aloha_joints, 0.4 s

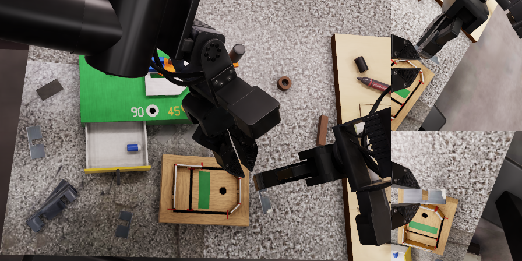R joints -77 -51 93 -91 73 -68 2, 333 -164 61, -21 41 -89, -49 75 45, 22. L joints -81 29 -102 -98 35 12 -49, 326 -101 133, -33 -58 -75, -82 57 -8, 12. Camera 142 55 866, 28 -9 -96, 30 -94 18
[-1.407, 0.508, -1.779, -1.715, 0.607, 0.217, -0.847, 0.11, -1.337, -0.882, 1.617, -1.592, 1.275, -1.192, 0.037, 0.21]

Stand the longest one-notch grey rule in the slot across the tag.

[-1.503, 0.618, -1.747, -1.899, 0.456, 0.200, -0.939, 0.13, -1.297, -0.802, 1.596, -1.434, 1.323, -1.163, -0.282, 0.11]
